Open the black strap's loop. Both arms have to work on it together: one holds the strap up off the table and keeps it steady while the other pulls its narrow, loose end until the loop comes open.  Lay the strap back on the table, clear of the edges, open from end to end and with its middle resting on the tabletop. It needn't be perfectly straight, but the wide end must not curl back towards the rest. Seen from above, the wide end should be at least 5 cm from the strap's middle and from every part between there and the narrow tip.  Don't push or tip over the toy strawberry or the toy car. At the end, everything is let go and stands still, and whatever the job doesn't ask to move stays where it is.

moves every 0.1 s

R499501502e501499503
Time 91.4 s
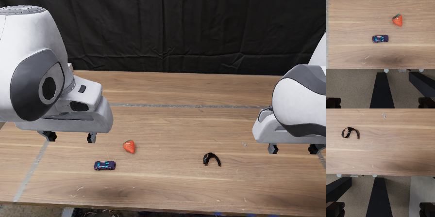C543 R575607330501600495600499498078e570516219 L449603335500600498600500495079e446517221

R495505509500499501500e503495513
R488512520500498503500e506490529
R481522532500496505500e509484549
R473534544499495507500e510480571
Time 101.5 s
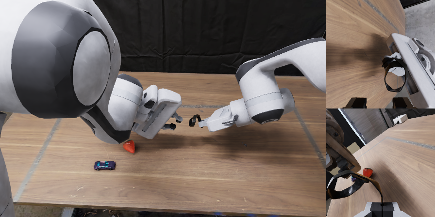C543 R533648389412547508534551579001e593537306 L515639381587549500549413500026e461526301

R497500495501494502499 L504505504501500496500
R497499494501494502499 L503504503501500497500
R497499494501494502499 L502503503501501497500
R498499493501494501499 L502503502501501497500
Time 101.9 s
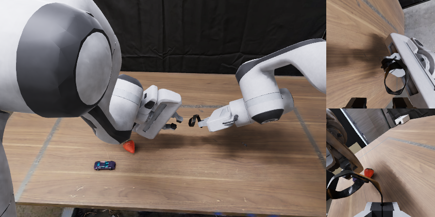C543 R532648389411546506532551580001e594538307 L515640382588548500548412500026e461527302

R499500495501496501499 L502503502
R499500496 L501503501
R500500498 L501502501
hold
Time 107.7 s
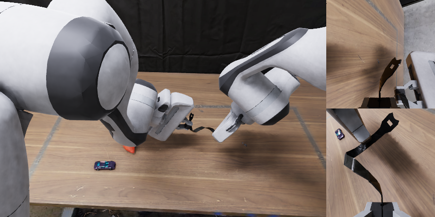C543 R544647376446584500550532580001e578522292 L525644383588547500547412500001e465531306

R502498498501501495499
R503500499501501496499
R502500500501501496499
R501500500500501496499
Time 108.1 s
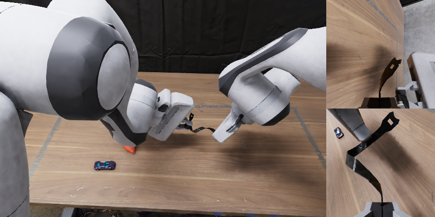C543 R545647375448586501551530580001e578522291 L525644383588547500547412500001e465531306

R500500500500501497499
hold
hold
hold
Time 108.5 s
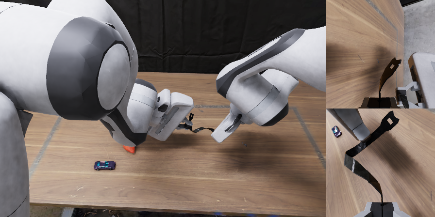C543 R545646375450587501553529580001e577521291 L525644383588547500547412500001e465531306

hold
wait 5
L500500499500500500514
L500500499500500500513
L500500499500500500511
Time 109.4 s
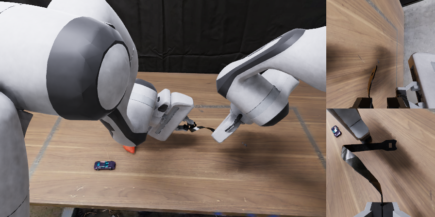C543 R545646375450587501553529580001e577521291 L525644383588547500547412500015e465531306

hold
hold
hold
hold
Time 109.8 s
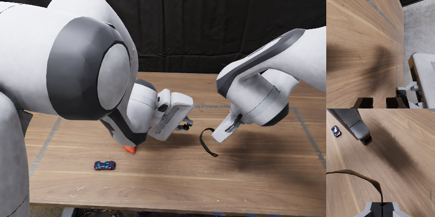C543 R545646375450587501553529580001e577521291 L525644383588547500547412500013e465531306

hold
R501515500500499492499 L491495499500500500527
R501530501500499485499 L482491499500500500527
R500538501500500481499 L470483499500500499515
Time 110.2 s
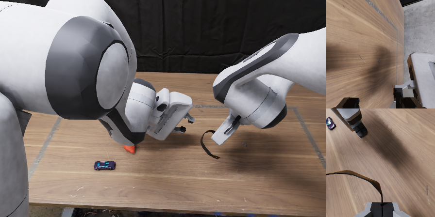C543 R546648375456590501554526580001e576522291 L524644384588547499547412500041e465531306

R498542501500501482499 L461475498
R498540502500501483499 L458472496
R501537503500501484499 L461466495
R502533503500501486499 L468463493
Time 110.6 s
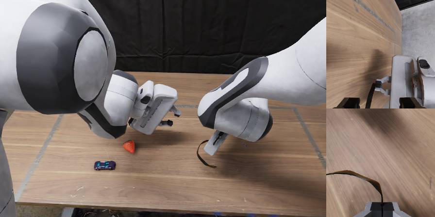C543 R545661374476597500558514580001e571526298 L511636385589546499546411500040e459527302

R502529504500501487499 L475464493
R502525506500501489499 L481468492
R501519507500501493499 L487477493
R501518508501501493499 L492487493
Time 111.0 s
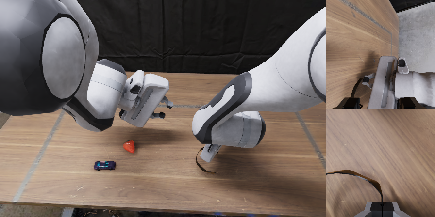C543 R546667374487599499559508580001e566529302 L506627385589546499546411499040e456523297

R502518508501501493499 L496495494
R502519508501501492499 L498499495
R500518507500501493499 L499500496
R500517507500501494499 L499500497
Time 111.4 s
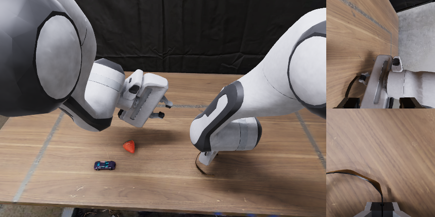C543 R546671374494600499559504580001e562531303 L505627384589546499546411500040e455522296

R500516508500501494499 L499499498
R501516508501501494499 L499498498
R502515508501501495499 L499498499
R501513507501501496499
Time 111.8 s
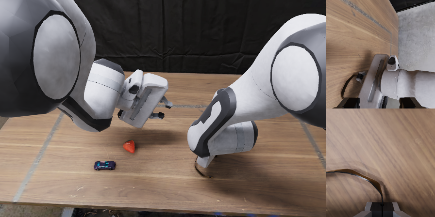C543 R546674374500600499560501580001e559533305 L505626383589546499546411500040e455522295

R501510507
R501507507
R501505507
R502505507
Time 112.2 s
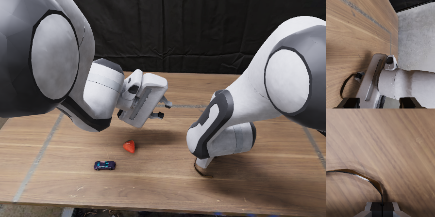C543 R546675374501600500560500580001e557534305 L505626383589546500546411500040e455522295

R501505505
R501504503
R500503502
hold
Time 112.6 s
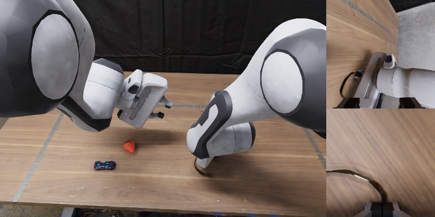C543 R547676376502600500560499580001e557535307 L505626383589546500546411500040e455522295

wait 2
R500498499
R500498499
R500498499
R500498499
R500498499
R500498499
R500498499
R500498499500500500527
R500498499500500500527
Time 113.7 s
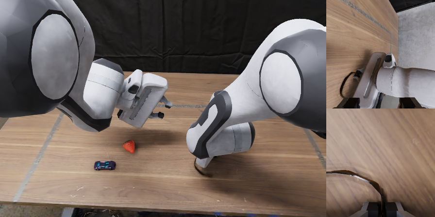C543 R546676376502600500560499580017e557535307 L505626383589546500546411500040e455522295

R500498499500500500520
hold
hold
R501499498
